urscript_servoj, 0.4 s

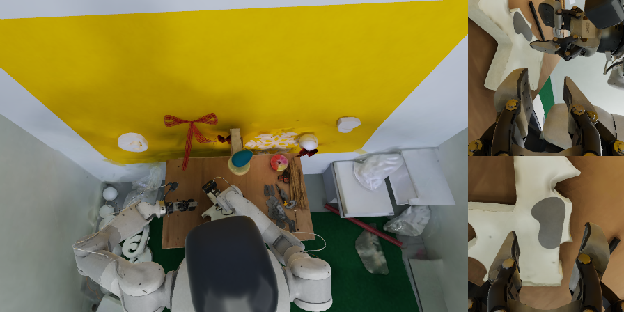R joints -69 -86 41 -84 -74 8 82, 382 45 69, 22 19 -96, 66 -75 0, 51. L joints 51 -35 -1 -75 -39 -41 -33, 353 174 138, 19 -92 -34, -13 -37 92, 33. Camera 35 -28 1402, 41 0 -91, -4 -100 -2
servoj([-1.2105, -1.4976, 0.7227, -1.4634, -1.2907, 0.1315, 1.4336]) # right
rq_move(153) # right
servoj([0.8970, -0.6110, -0.0236, -1.3144, -0.6873, -0.7210, -0.5743]) # left
rq_move(188) # left

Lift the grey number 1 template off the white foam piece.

servoj([-1.2175, -1.4638, 0.6931, -1.4761, -1.2775, 0.1543, 1.4094]) # right
rq_move(152) # right
rq_move(186) # left
